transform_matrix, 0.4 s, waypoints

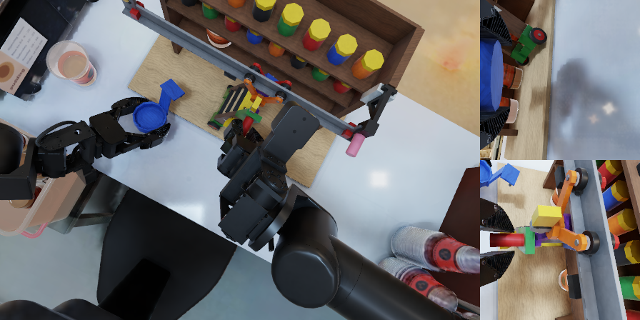R 428 -51 244, 50 22 -84, -2 -97 -26, 23. L 392 150 92, 74 -38 -55, 33 92 -19, 76. Camera 303 -47 840, 12 -4 -99, 47 -88 9
right matrix: 0.865 -0.016 0.501 0.428 -0.144 -0.965 0.218 -0.051 0.480 -0.260 -0.837 0.244; gripper: 0.023
left matrix: -0.581 0.334 0.742 0.392 0.045 0.924 -0.381 0.150 -0.813 -0.188 -0.551 0.092; gripper: 0.076

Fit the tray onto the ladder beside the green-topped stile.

right matrix: 0.865 -0.016 0.502 0.428 -0.144 -0.965 0.218 -0.051 0.481 -0.261 -0.837 0.244; gripper: 0.022
left matrix: -0.553 0.406 0.728 0.408 0.089 0.897 -0.433 0.138 -0.829 -0.175 -0.532 0.087; gripper: 0.034
